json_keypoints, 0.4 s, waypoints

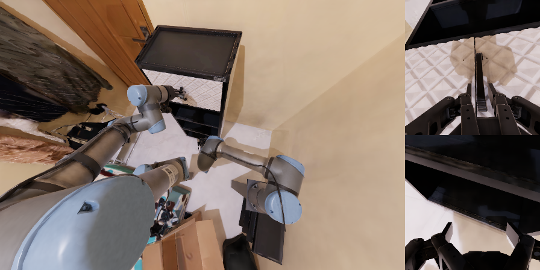R 434 161 267, 61 18 -77, 27 -96 -2, 88. L 498 237 1051, 66 -22 -72, 31 95 -1, 29. Camera 71 -20 1598, 31 15 -94, 18 -98 -10
{"right": {"points": [361.2, 138.4, 360.2, 419.2, 212.3, 268.1, 448.5, 108.8, 266.4]}, "left": {"points": [418.3, 263.3, 1137.5, 505.3, 260.8, 1051.2, 490.2, 213.7, 1051.5]}}

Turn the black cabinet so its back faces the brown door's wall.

{"right": {"points": [361.1, 138.4, 360.1, 419.1, 212.3, 268.0, 448.5, 108.8, 266.3]}, "left": {"points": [412.9, 263.7, 1142.2, 500.0, 261.7, 1056.0, 484.9, 214.3, 1056.1]}}
